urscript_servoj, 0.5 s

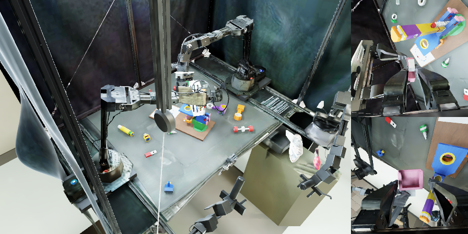R joints -11 11 -6 27 67 50, -5 21 237, -35 39 -85, 30 -81 -50, 60. L joints -28 11 0 52 78 -9, -47 22 244, 64 -43 -64, -56 31 -77, 11. Camera -682 661 1017, 54 -46 -71, -66 -75 0
servoj([-0.1984, 0.1836, -0.1055, 0.4676, 1.1611, 0.8680]) # right
rq_move(2) # right
servoj([-0.4855, 0.1987, -0.0086, 0.9013, 1.3649, -0.1575]) # left
rq_move(208) # left

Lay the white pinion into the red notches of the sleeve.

servoj([-0.1589, 0.0002, -0.0256, 0.4182, 1.2207, 0.7709]) # right
rq_move(0) # right
servoj([-0.4855, 0.1988, -0.0096, 0.9018, 1.3645, -0.1570]) # left
rq_move(255) # left
